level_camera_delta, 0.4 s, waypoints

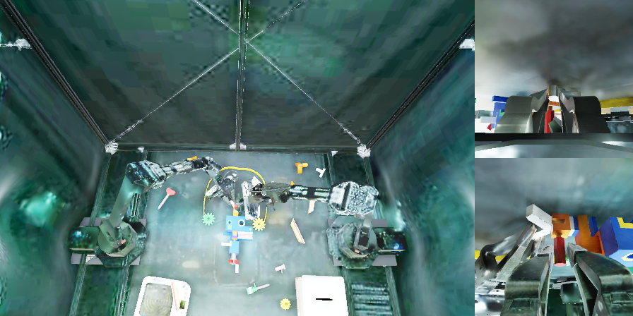R 22 1175 361, -50 87 -4, 11 1 -99, 11. L 0 1212 391, 50 60 -62, 77 1 63, 10. Camera 1231, 2 90 44, 100 -2 0

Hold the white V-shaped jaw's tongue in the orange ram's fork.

R500507500500500500489 L500500500500500500490
